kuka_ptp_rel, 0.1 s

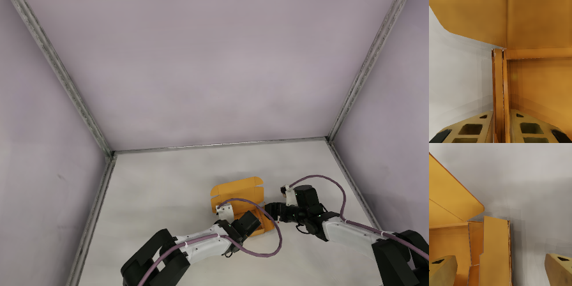R joints 14 88 37 3 -19 19, 345 -168 63, 54 45 -71, 15 -88 -45, 67. L joints -55 112 68 -28 -31 -58, 298 26 35, 56 8 -83, 14 -99 0, 9. Camera -41 63 884, 68 -2 -73, -7 -100 -3

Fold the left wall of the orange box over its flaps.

R: PTP_REL {A1 0.07, A2 0.23, A3 -0.61, A4 1.31, A5 0.06, A6 0.17}
R: GRIP(66.0)
L: GRIP(6.8)
